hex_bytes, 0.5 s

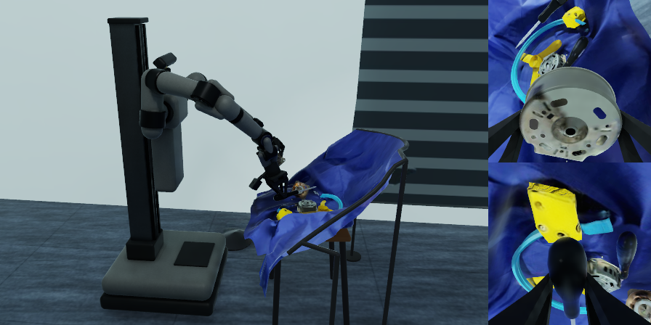R 151 720 1614, 38 92 -7, -38 22 90, 27. L 134 682 1915, 21 46 -86, -80 59 12, 77. Camera 830, 0 34 94, 100 0 0

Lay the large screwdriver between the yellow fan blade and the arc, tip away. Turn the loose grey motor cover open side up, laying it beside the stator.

7807D088D87A937A17DCC86F7AC7BF926A0A8B4562
